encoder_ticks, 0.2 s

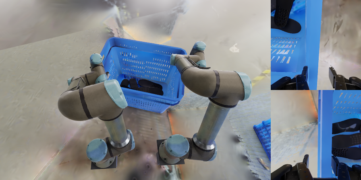R joints -99 -116 -98 -56 93 8, 584 -434 458, 1 6 -100, 28 96 6, 48. L joints -73 -101 -119 -44 99 -56, 514 282 479, 6 19 -98, -96 26 0, 45. Camera -154 12 1458, 52 -2 -85, -5 -100 -1
925,733,931,1407,3103,2141,48,1218,904,692,1548,3179,1405,45

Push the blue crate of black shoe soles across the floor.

917,676,1016,1378,3103,2133,48,1211,885,708,1547,3180,1407,45
